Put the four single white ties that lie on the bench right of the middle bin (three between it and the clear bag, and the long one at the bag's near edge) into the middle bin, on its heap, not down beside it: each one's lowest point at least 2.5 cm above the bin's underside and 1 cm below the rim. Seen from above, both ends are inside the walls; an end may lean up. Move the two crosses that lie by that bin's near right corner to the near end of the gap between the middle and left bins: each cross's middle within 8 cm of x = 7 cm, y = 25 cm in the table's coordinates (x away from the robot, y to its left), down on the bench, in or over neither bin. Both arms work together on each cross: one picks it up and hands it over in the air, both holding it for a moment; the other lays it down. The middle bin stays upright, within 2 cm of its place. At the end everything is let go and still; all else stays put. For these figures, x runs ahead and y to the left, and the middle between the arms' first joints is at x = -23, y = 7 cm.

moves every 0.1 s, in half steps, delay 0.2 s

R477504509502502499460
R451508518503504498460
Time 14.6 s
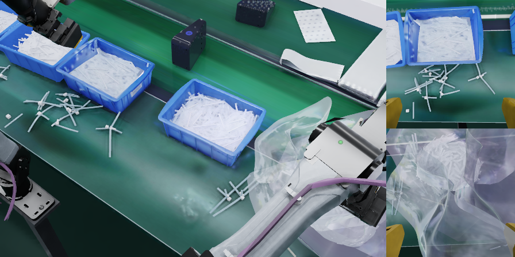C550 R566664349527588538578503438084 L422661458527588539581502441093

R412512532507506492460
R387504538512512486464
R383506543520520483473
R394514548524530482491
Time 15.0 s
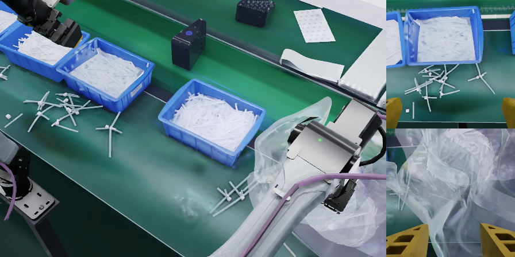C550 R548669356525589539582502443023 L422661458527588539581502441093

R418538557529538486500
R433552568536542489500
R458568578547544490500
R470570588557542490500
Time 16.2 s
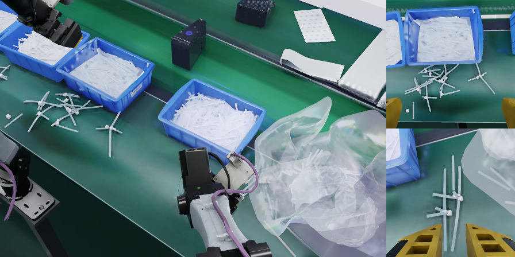C550 R522718383544570556568514429018 L422661458527588539581502441093

R505528521502508493500
R505518521505506494500
R505514516505506494500
R504512509502504493500
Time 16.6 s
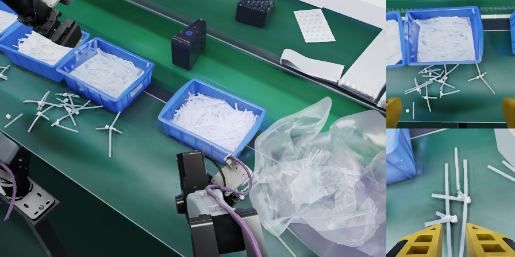C550 R522724385546570554568512427018 L422661458527588539581502441093

R507516500497504492500
R509516491494504492500
R509512486491504491500
R510510483491504491500
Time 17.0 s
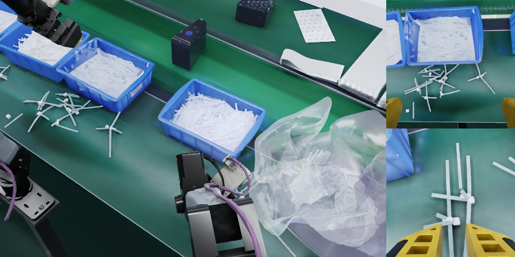C550 R522727386546571553568510427018 L422661458527588539581502441093

R510508483491504491500
R508508484491504491500
R509506486494504492500
R509506486494504492500
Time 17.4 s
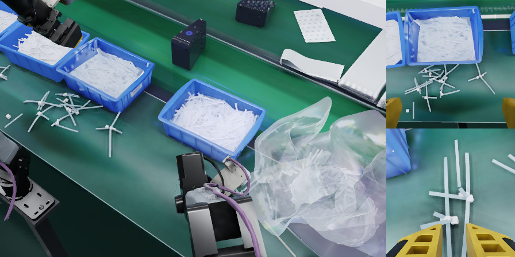C550 R522728385546572552568509427018 L422661458527588539581502441093

R509504489494504492500
R509504489494504492500
R509504489494504492500
R509504489494504492500
R509504489494504492500
R507502490497504492500
R505500494
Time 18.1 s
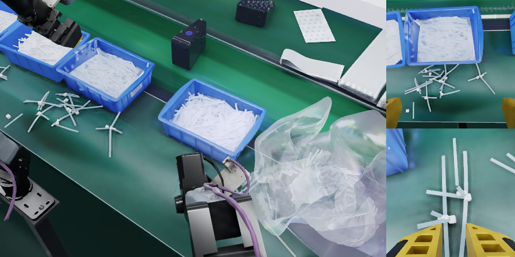C550 R523728384548572551567507427018 L422661458527588539581502441093

R505498496
R503500498
hold
hold
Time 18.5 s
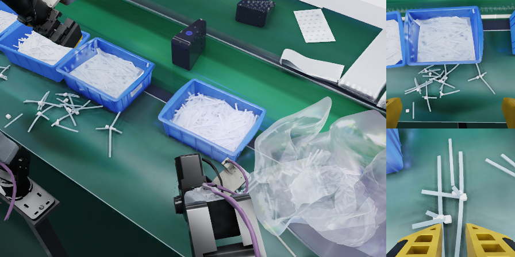C550 R523728384550571550567505426018 L422661458527588539581502441093

hold
R501516494494500499500
R501532492487500499500
R500540490484500499500
R500538490486500498500
R500528493489500498500
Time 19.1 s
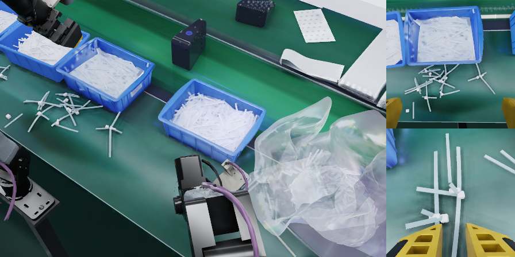C550 R524732382551573546567500426018 L422661458527588539581502441093

R500532490487500499500
R500524493491498501500
R496516498494498505500
R495516496493498508500
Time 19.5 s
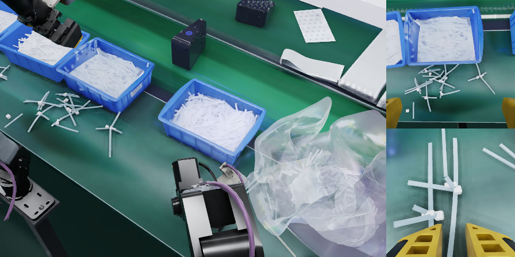C550 R524733382554571545566497425018 L422661458527588539581502441093

R495516496493498508500
R495516496493496508500
R495516496493496508500
R495518496493496508500
R495518496493496508500
R495516496493498508500
R495518496493496508500
R495516496493496508500
R495516496493496508500
R495518496493496508500
R495518496493498508500
R495518496493498508500
R495524494490496507495
R496532491488496507495
R496530491488496507494
R497530490488498507495
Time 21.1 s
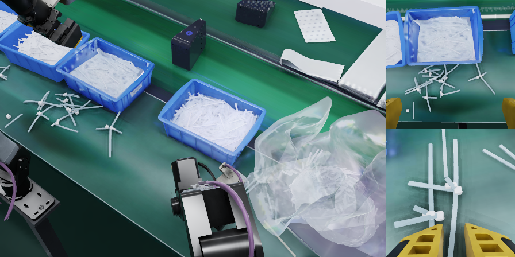C550 R523733383554571545566498425013 L422661458527588539581502441093

R497528490488498507495
R499528486486498505495
R499528486486498505495
R499528486486498505495
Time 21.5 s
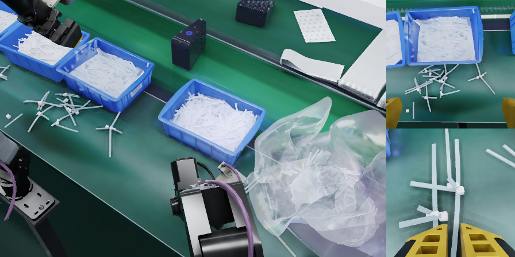C550 R523733383553571546567498425007 L422661458527588539581502441093

R499528486485498506495
R501528484485498506495
R499528486485498506507
R499528486485498506500
R499528486485498506500
R499528486485498506500
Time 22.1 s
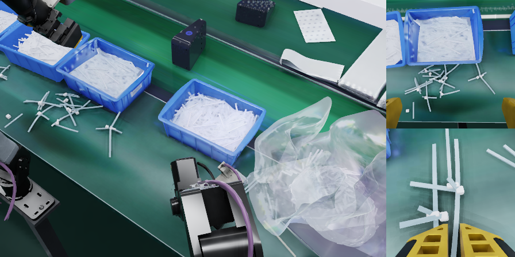C550 R523733383553571546567498425007 L422661458527588539581502441093

R499528486486498505500
R499528486485498506500
R499528486485498506500
R499528486485498506500
R499528486485498506500
R499528486485498506500
R499528486485498506500
R498498484485498506500 L500500500500500500495
R497470482485498506500 L500500500500500500495
R494426478486498505500 L500500500500500500494
R491382477492498506500 L500500500500500500494
R479350485501494509500 L500500500500500500494
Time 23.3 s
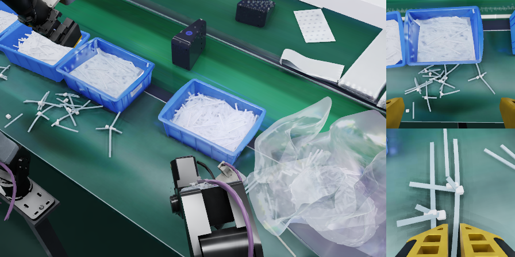C550 R524729380554573541566492426007 L422661458527588539581502441086

R471344481501488509500 L500500500500500500494
R450380479499460506500 L512512489502516496494
R438412483498436504500 L521524477501530492494
R426440494497414502500 L539538459504554485494
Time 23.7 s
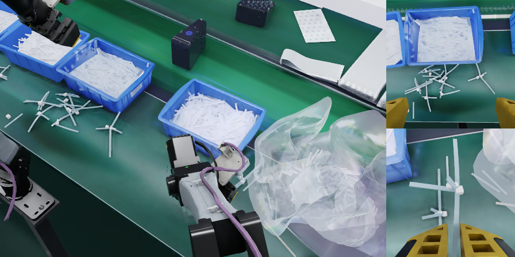C550 R519707380549572549572497431007 L422663457527589537580501440077

R421452508501402502500 L554532448510570476494
R416466521503394500500 L562528442514582468494
R411464535508390501500 L568528443514588465494
R412456549516388501500 L570530444516590464494
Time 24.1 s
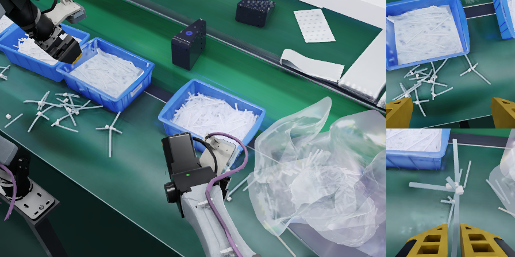C550 R512702379530573561592495460007 L427672450540588526563495422069

R417452556521386502500 L574530441516592464494
R421452562524384500500 L571528438516592461494
R422450569527382500500 L570526437516592461494
R422450579529380499500 L573528430513594461494
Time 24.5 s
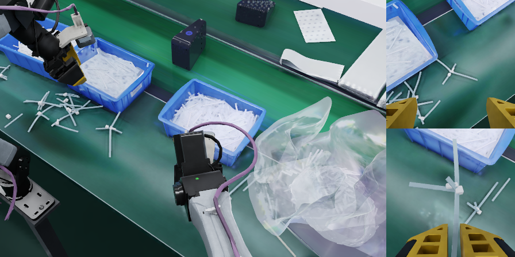C550 R505700384500574567600495506007 L435681443557582507527489404061

R421438589534378500500 L571534428512594462494
R425436587536380501500 L575542426507592463494
R428444575534382502500 L577548422506590464494
R442480532517410507500 L586548418505578466494
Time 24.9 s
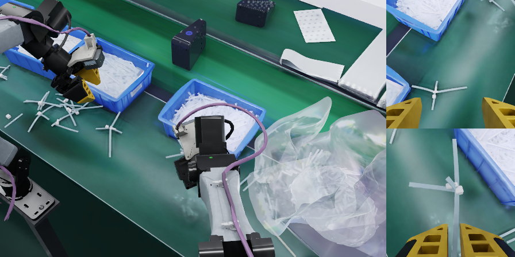C550 R499702395469574560585494552007 L444689433565574482482492402052

R454512491498436511500 L590550417503564470494
R467530465487460512500 L584540429501546477494
R474532464483474515500 L576532445499530481495
R480510480492482516500 L550514471497514485500
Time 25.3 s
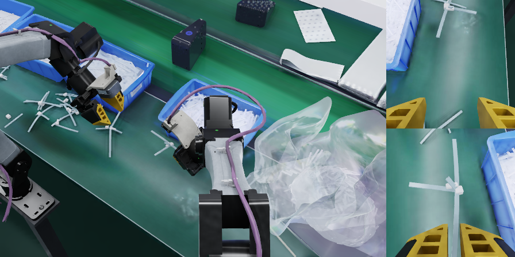C550 R494706398453576545564495576007 L457700421560569460447497415043

R482496489497486517500 L529502482495506489500
R484486492502488516500 L515492489491500491500
R485484496503490515500 L508492487489502495500
R485482496503490515500 L504494482488502497500
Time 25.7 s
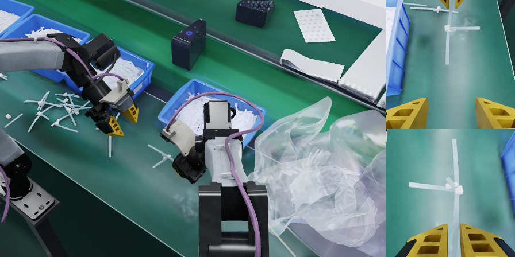C550 R493709395451578539562499578007 L463702419561568459443503418041

R485482496503490515500 L503494480488502497500
R485482496503490515500 L503494480488502497500
R484482499505490514500 L503494480488502497500
R484482499505490514500 L502494479486502498500
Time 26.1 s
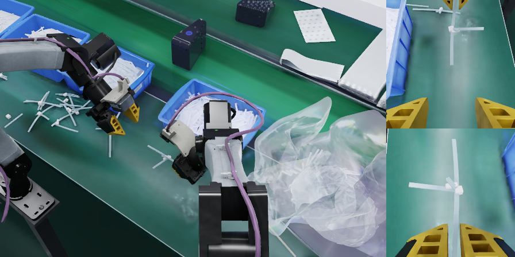C550 R493709395451578539562500578007 L463702419562568460443503418041

R487482499505490514500 L502494479486502498500
R487482499505492514500 L502494479486504498500
R487484499504492512500 L500494480486504498500
R486484501504492512500 L500494480486504498500
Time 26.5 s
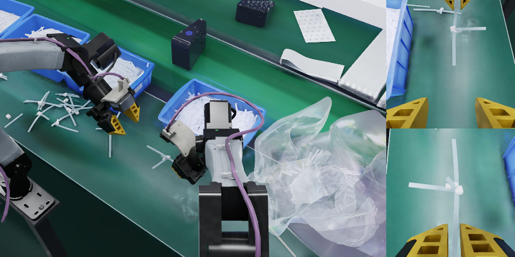C550 R493709395450577539561500579007 L463702419562568460443503418041

R484484499504492512500 L500494480488504497500
R484484499504492512500 L500494480489502498500
R484484499504492512500 L500494480489502498500
R484484499504492512500 L522496472490504493500
R484484499504492512500 L545498463491504487500
R487486499504492512500 L557512456492502489500
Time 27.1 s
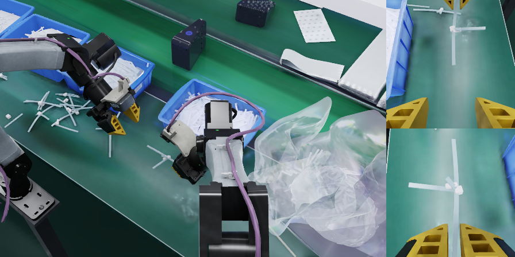C550 R493709395449577539561500579007 L464702419562567460443503418041

R491488501504494509500 L561520458494498495500
R496490501502498506500 L558524470496494498500
R497492502 L555530480498490501500
R497494502 L543530488500490503500
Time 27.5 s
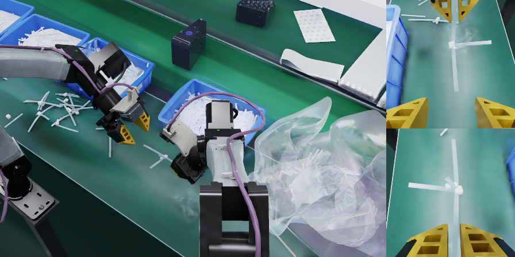C550 R492708395446575538559502581007 L472705412563565457441505420041

R497494502 L536528489500490503500
R497494502 L522518489497494502500
R497494502 L509510486494496502500
R497494502 L503506490494498502500
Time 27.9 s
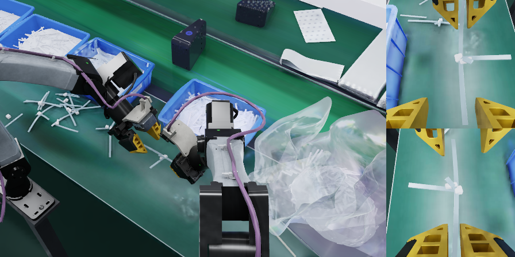C550 R492708395445575538559502581007 L477709410564566460443505418041

R498494504 L500506490494500502500
R500494503 L500504490
R500494503 L500504490
R500496503 L500504490
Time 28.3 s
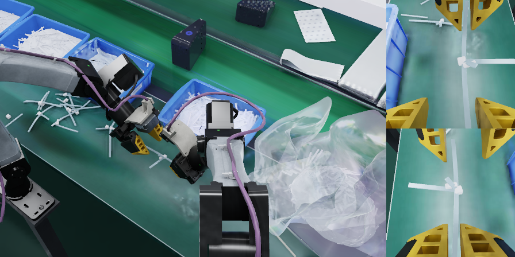C550 R492708395445574538559503581007 L478710410564566460444504417041

R501496504 L500504490
R501496504 L500506490
R501496504 L499504491
R501496504 L500504493
R501496504 L500502493
R501496504 L500502493
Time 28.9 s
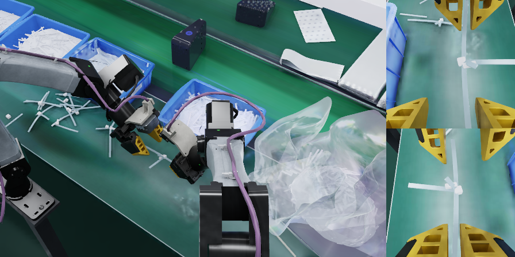C550 R491708395445574538559503581007 L478710410564566460444503417041

R501496504 L500502493
R501496504 L498502494
R501496504 L498502494
R501496504 L498500494
R501496504 L501500494
R501496502 L501500494
L501500494
L499498496
L499498496
L499498496497500500495
L499498496497500500495
L499498496497502500494
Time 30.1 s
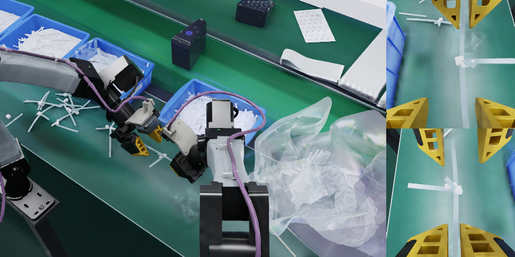C550 R492707395445574538559502581007 L478710410563566460444502417037

L499498496499502498494
L499498496499502498494
L499498496499502498494
L499498496499502498494
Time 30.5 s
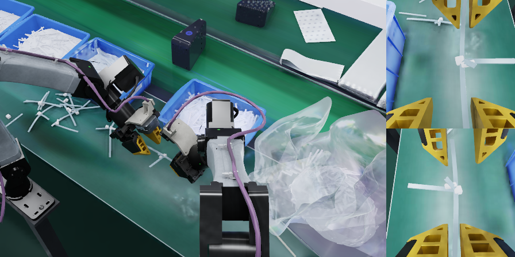C550 R492707395445574538559502581007 L478711410563566459444502417029

L499498496499502498494
L500498497499502498494
L500498500499500498494
L501498502500500500494
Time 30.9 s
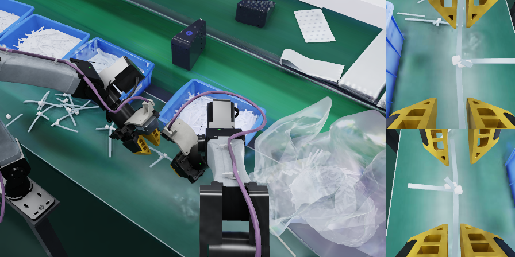C550 R492707395445574538559502581007 L477711409563566459444502417022

L501498502500500500494
L502498503502500499494
L501498504502500499494
L501498504502498499495
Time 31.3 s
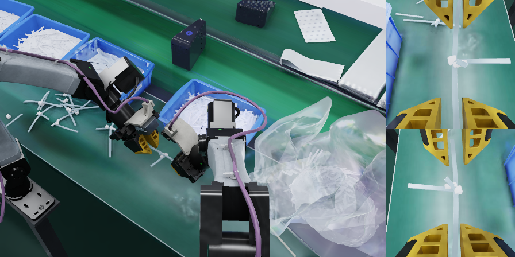C550 R492707395445574539560502580007 L477711408563565458443501418013

L502498506502498499495
R496500498 L502498506502498499495
R496500498 L503496508503498500495
R496500498 L503496508503498500495
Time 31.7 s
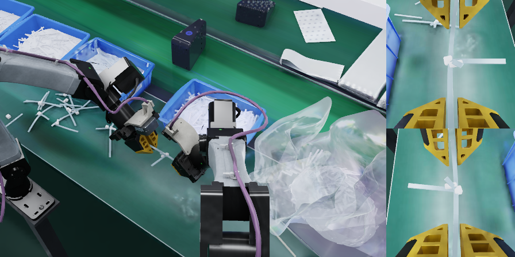C550 R493707396445574539560502580007 L477711408563565457443501418006

R496500498 L503498508
R496500498 L503498508
R496500498 L503496508503498500507
R496500498 L503498508
R496500498 L501498509
R496500498 L501498509
L503498508
L503498508
L501498509
L501498509
L503498508
L501498509
L503498508
L503498508
L503498508
L503496508
L503496508
L503496508
L503496508
L503496508
R500500500500498500515 L504496509
R500500500500498500515 L503496508
R503500500500500500510 L503496508
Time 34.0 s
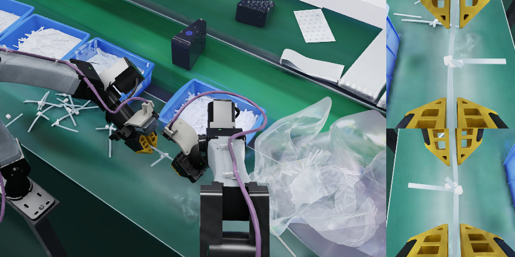C550 R492707395445574538559502580012 L477711408562565457443500418005

R511500505 L503496508
R512500506 L505496506
R512500506 L505496506
R512500506 L505496506
R512500506 L505496506
R531486492 L505496506
R549474479 L505496506
R580462457503508500500 L505496506
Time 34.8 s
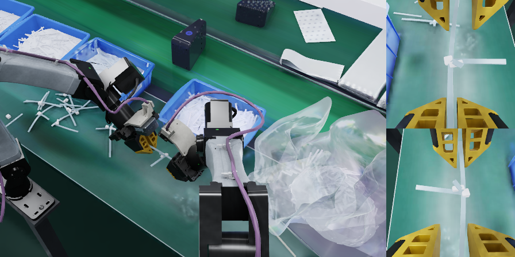C550 R491707394444574537558503582021 L477711408562566457443500418005

R605452441506512501500 L504496505
R620462430508520501500 L488484507499484496500
R619488419506524501500 L471474508496470495500
R615514409500528503500 L445458510495448494500
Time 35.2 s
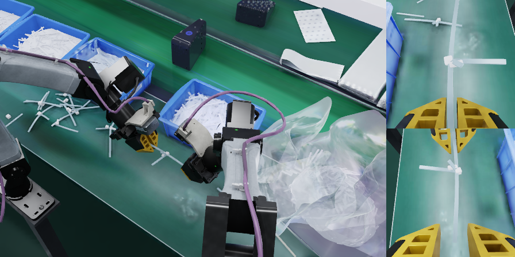C550 R505699389446571544563501578021 L478710409563566459445502417005

R612520409498530504500 L429442517494432492500
R611516414501530504500 L425440523493420490500
R609514416502528503500 L427448529489416491500
R605518414502526503500 L437472529483412493500
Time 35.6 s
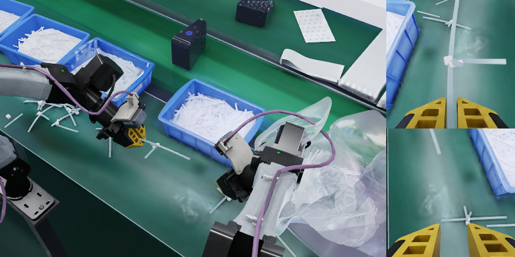C550 R527698376454569556578500563021 L467700411577561482474505403005

R600524413502524503500 L446490527478412494500
R592546416504520502500 L461516521470414492500
R583568420504516499500 L473530524467412489500
R568598431503508498500 L482536530467410485500
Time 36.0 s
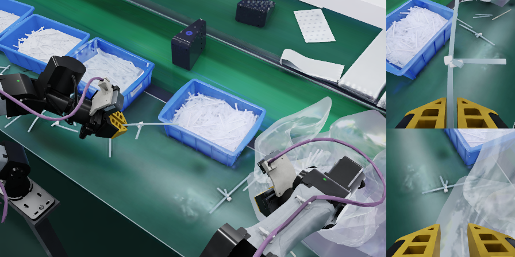C550 R546700365466566566587497549021 L460696412582556508513496401005

R560612439504504495500 L490528534471408477500
R542614459506500491500 L494516539473406470500
R533612474506500488500 L493510542475404466500
R519602486505498489500 L490530544482410479500
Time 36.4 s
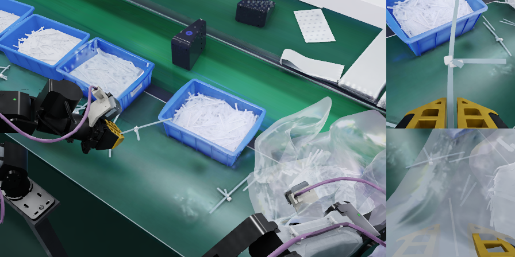C550 R554713357468566568589497545021 L458703412577557527543483411005

R517590490504500492500 L483556542485416493500
R522564494505502489500 L473582537494438512500
R525544497506504488500 L470586530501458522500
R519530496504504492500 L469582525506474528500
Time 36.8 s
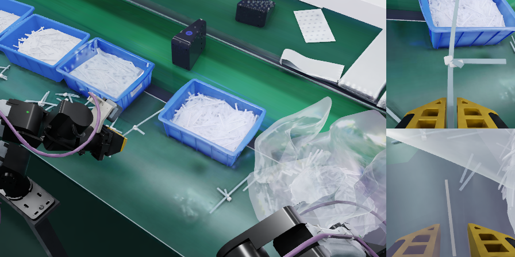C550 R556725357469565569588492547021 L457713415561563548573479435005

R510530490 L472584516506486532500
R495530484495504506500 L474582512508492534500
R487530479494506512500 L475574510508494531500
R482528476491506514500 L481546509509496519500
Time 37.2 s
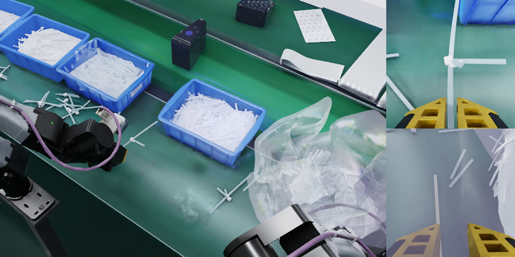C550 R558727358471565571587487547021 L454727416544573552580494440005

R478526474490506517500 L486518508508496507500
R478526474492506516500 L491498509507496500500
R480526475492506516500 L491498509507496500500
R480524475491506514500 L490498507507496500500
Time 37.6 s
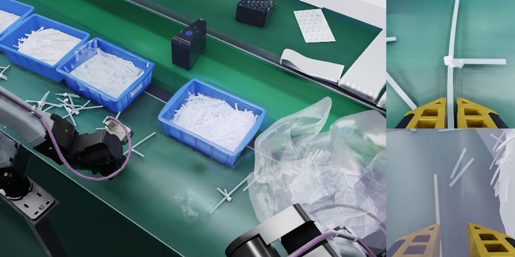C550 R558727358471565570587488547021 L453731416540576552580499440005

R480524475491506514500 L490498507507498500500
R480524475491506514500 L490498507507498500500
R480524475491506514500 L490498507507498500500
R480524475491506514500 L490498507508498501500
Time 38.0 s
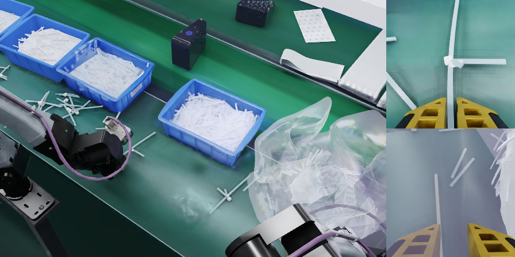C550 R558727358471565570587488547021 L454731416540576552580499441005

R485522479492504513500 L489498508508498501500
R491514487494502509500 L489498508508498501500
R497508492 L489498508508498501500
R499504496 L489498508508498501500
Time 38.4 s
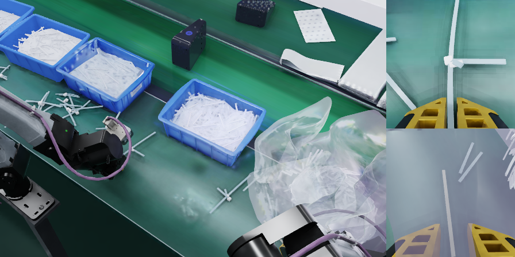C550 R556729355468565569589495546021 L454731416540575552581499441005

R499504496 L489498508508498501500
R500504497 L490500507506498501500
R500504497 L491502504
R500504497 L492502503
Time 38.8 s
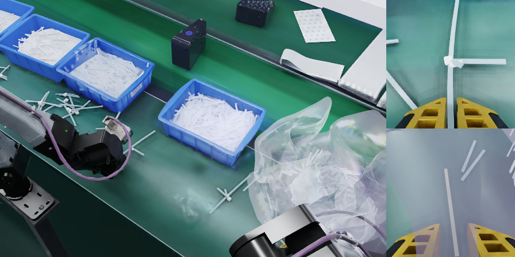C550 R556729355468565569589496546021 L453731417539574554581500441005

R500504497 L494500502
R500504497 L493502500
R500502497 L493502500
L493502500
L496500501
L496500501
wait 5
